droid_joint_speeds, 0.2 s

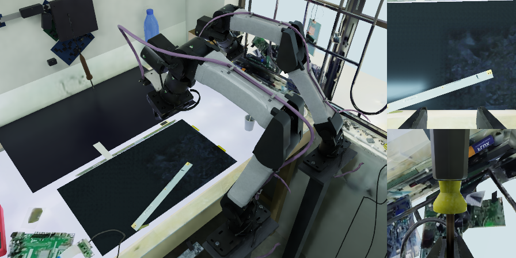R joints 14 130 132 -90 43 -56, 456 -224 206, 19 -66 -73, 89 -21 42, 5. L joints 12 74 89 -79 5 11, 271 262 295, 45 1 -89, 0 -100 -1, 33. Camera -308 659 870, 56 -49 -67, -66 -75 0

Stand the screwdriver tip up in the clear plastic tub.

[-0.11, 0.05, 0.07, 0.26, 0.23, -0.61, 1.00, 0.00, 0.00, 0.00, 0.00, 0.00, 0.00, 0.62]
